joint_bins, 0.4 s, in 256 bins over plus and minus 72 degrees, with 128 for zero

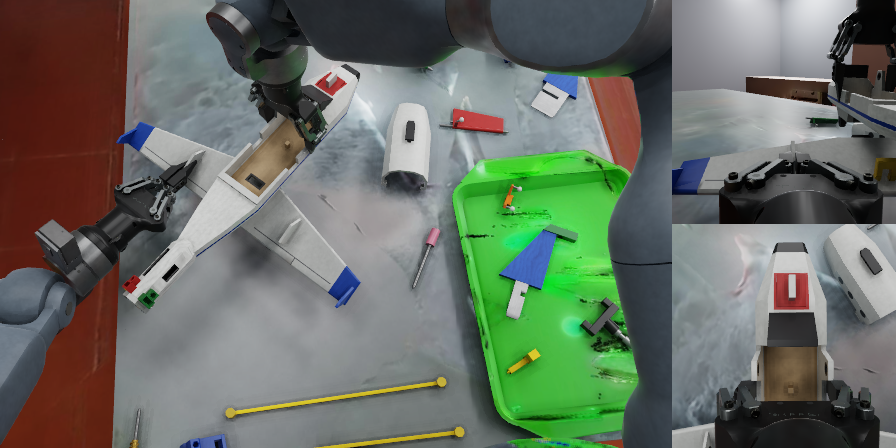R joints -121 -85 63 68 -128 4 59, 586 -84 128, 5 -4 -100, -87 -50 -2, 72. L joints 1 -45 61 -67 -73 -25 33, 629 67 77, 49 -86 -12, -87 -50 0, 4. Camera 113 41 900, 38 -16 -91, -38 -92 0

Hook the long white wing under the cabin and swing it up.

123 127 133 121 123 128 133 77 129 125 123 129 131 132 127 0
